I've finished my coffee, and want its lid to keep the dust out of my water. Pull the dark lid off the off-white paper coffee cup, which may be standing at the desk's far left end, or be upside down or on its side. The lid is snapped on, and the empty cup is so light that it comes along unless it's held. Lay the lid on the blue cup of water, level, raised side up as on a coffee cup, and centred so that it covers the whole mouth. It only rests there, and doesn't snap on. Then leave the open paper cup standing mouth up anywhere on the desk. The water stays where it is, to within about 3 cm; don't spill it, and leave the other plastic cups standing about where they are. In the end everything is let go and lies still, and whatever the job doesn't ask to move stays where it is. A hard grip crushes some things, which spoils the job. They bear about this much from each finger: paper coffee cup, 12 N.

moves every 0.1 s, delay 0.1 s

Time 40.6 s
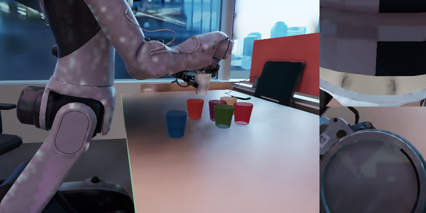C513 R555515516501539592596527488098e492503410 L556534509565534432428500430078e451471575

R501498500
hold
hold
hold
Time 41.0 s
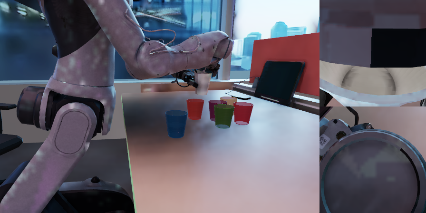C513 R555515516501539592596526488098e492503409 L556534509565534432428500430078e451471575

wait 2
R500497490498500498500
R499493480495500495500
R492495465494503494500
R484499455494505494500
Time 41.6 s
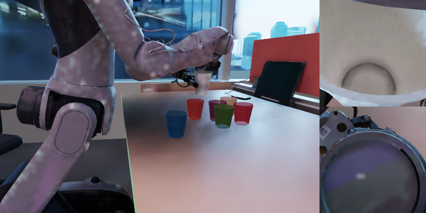C513 R554512509505543590597521485098e489505403 L556534509565534432428500430078e451472575

R476511445493507495500 L500504501
R473518441494509496500 L500508502499500499500
R471522439494509497500 L499516504498500499500
R470522439494509497500 L497522506498500499500
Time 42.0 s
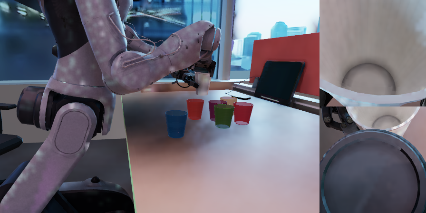C513 R544517486518550585595513472098e474511387 L556536510566532432428500431078e452473574

R470521439495510497500 L497529508498500498500
R469522439495510497500 L498532508498500498500
R469522438495510498500 L497532505
R469522438495509499500 L498528502
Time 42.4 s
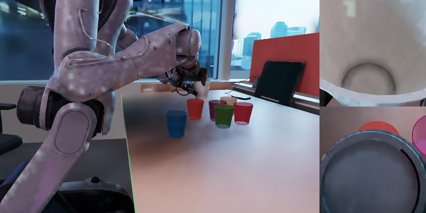C513 R534524463532553578591506458098e451509369 L556547513567528431428500430078e454478570

R469522438495509499500 L498521500
R468523439495509499500 L498517500
R470526446495508500500 L499512500
R473528452496508501500 L499510499
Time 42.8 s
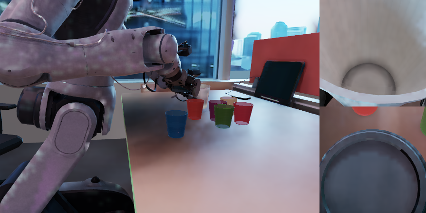C513 R523532439544556570585500447098e429498357 L556553513567528431428500430078e456482566

R483527472498505501500 L498508499
R491526489 L498507499
R497515497 L498505500
R498505499 L498503500
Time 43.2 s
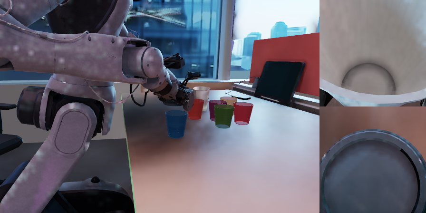C513 R519541432547557567582500443098e420491354 L556555513567528431428500430078e457483565

L498502500
L498502499
L498502499
hold
hold
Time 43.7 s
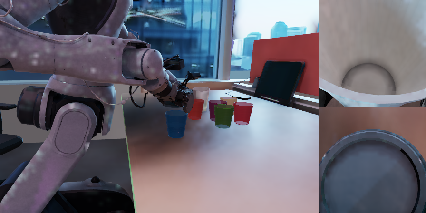C513 R519541432546557568582500443098e420491355 L556556513567529431428500430078e457483565

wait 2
R500503500499500502500
R500507500499500504500
R501505501499500504500
R501506501
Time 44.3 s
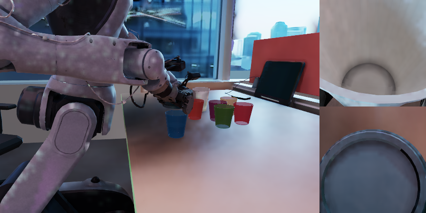C513 R519543432544560567582503443098e421492355 L555556513567529431428500430078e457483565

R501506501
R501507500
R500507500
R500507501
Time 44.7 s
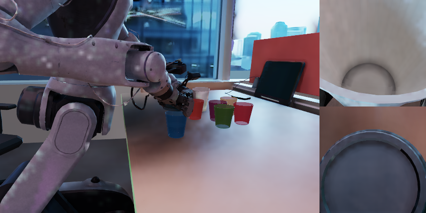C513 R519545432544561566582503443098e422493355 L555556513567529431428500430078e457483565

R500506501
R500506501
R500507500
R500507500
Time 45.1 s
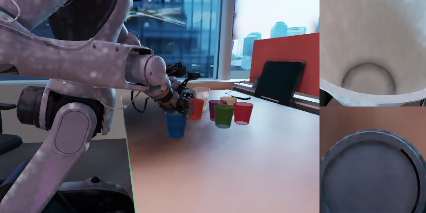C513 R519547432544561566582503443098e422493356 L555556513567529431428500430078e457483565

R500507501
R500507501
R500506501
R500505500
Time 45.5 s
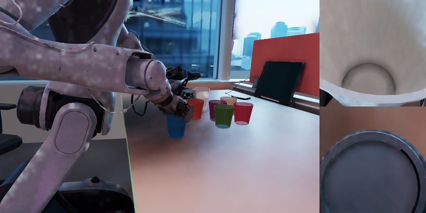C513 R519550432544561566582503443098e422494356 L555556513567529431428500430078e457483565

R500505501
R500506501
R500506501
R500500500
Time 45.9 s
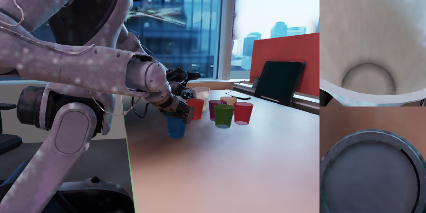C513 R520550433544560567582503443098e422494356 L555556513567529431428500430078e457483565

R500500500500500500500
hold
hold
hold
